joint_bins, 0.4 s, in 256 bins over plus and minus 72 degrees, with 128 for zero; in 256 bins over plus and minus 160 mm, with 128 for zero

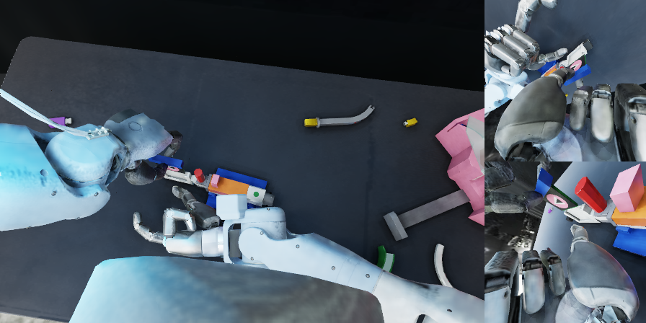R joints 45 -22 11 83 105 -26 -20, 364 153 61, 74 67 -8, 64 -74 -21, 72, tips -63 -51 200, -62 -135 201, -27 -76 98, -7 -80 92, 11 -87 83. L joints 132 -29 -70 112 -65 -20 -19, 426 133 114, 0 -6 -100, 98 -19 2, 10, tips -43 87 192, -43 105 192, -22 76 100, -3 78 94, 16 85 83. Camera 201 -15 773, 33 2 -94, 5 -100 0

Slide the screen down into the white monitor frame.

129 130 128 124 127 127 126 202 128 128 128 128 128 128 128 128 128 128 128 128 128 128 128 128 128 128 128 128 128 128 0 128 128 128 128 128 128 128 128 128 128 128 128 128 128 128
